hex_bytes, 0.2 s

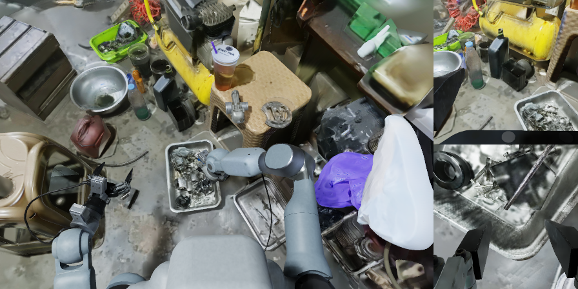R -30 1342 424, -15 99 -5, 75 14 65, 52. L -335 953 377, 22 27 94, 97 0 -23, 101. Camera 1474, 1 90 43, 100 -1 0

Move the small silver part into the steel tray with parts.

7E482180E7E17FA7E67D2800800800800800800000
